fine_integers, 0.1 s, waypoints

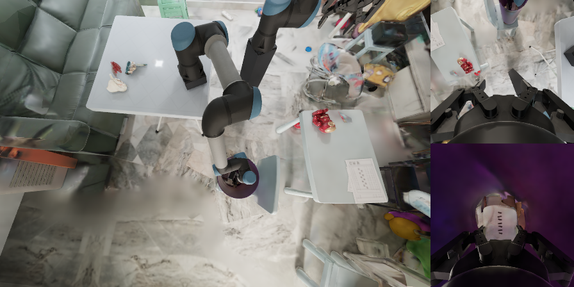R 710 -236 429, -8 -14 -99, -67 74 -5, 64. L 332 240 1113, 1 -2 -100, -69 -73 1, 85. Camera 628 -359 1483, -21 8 -98, 41 91 -1
71029,-23644,42947,10759,-28142,1502,6423,33192,23988,111298,29079,-11533,302,8493

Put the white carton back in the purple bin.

71055,-23537,42325,10557,-28232,1527,2474,33189,23989,111293,29079,-11533,300,8492
